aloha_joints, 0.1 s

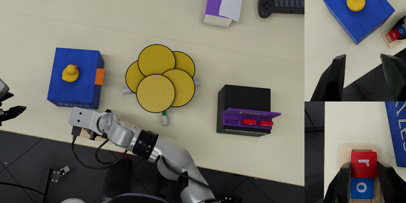R joints -78 16 55 35 29 60 25, 229 202 39, 3 57 -82, 100 -4 1, 32. L joints -89 116 -74 11 -49 41 -75, 234 351 211, 46 -29 -84, -55 -83 -1, 44. Camera 134 -1 846, 24 4 -97, 16 -99 0
[-1.551, 2.026, -1.290, 0.184, -0.852, 0.709, -1.307, 0.52, -1.362, 0.279, 0.960, 0.617, 0.506, 1.050, 0.433, 0.38]

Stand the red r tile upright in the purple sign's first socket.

[-1.551, 2.026, -1.290, 0.184, -0.852, 0.709, -1.307, 0.53, -1.364, 0.110, 1.066, 0.368, 0.514, 1.055, 0.563, 0.25]
